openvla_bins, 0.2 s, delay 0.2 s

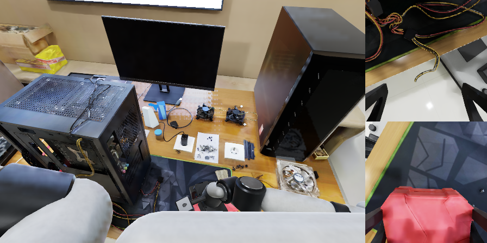R 60 295 585, -26 76 60, -39 -65 66, 82. L -341 328 513, 29 30 91, 82 42 -40, 88. Base. Camera 689, 0 -70 -72

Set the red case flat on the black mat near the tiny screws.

110 128 131 127 149 148 115 128 128 128 128 128 128 255 128 128 128
